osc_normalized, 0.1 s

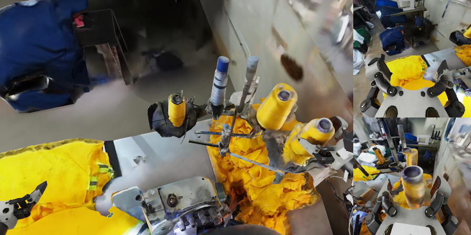R 428 -416 374, 94 34 -6, 34 -94 0, 106. L 456 338 382, 93 -27 -26, -28 -96 -2, 121. Camera 167 18 1061, 48 -11 -87, -22 -98 0

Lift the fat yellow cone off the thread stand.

[0.000, 0.001, 0.002, 0.000, 0.000, 0.000, -0.74, 0.000, 0.000, 0.000, 0.000, 0.000, 0.000, -1.00]
